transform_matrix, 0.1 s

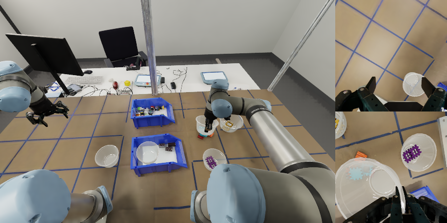R 410 -328 215, -14 4 -99, -95 27 15, 7. L 425 472 348, 4 2 -100, 52 -85 0, 90. Camera -48 -67 901, 67 -4 -74, -6 -100 0
right matrix: -0.269 -0.953 -0.140 0.410 -0.963 0.265 0.043 -0.328 -0.004 0.147 -0.989 0.215; gripper: 0.007
left matrix: 0.850 0.524 0.042 0.425 0.524 -0.851 0.021 0.472 0.046 0.004 -0.999 0.348; gripper: 0.090

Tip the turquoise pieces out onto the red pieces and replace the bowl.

right matrix: -0.269 -0.953 -0.137 0.410 -0.963 0.266 0.042 -0.328 -0.004 0.144 -0.990 0.215
left matrix: 0.851 0.524 0.042 0.425 0.523 -0.852 0.021 0.472 0.046 0.004 -0.999 0.348
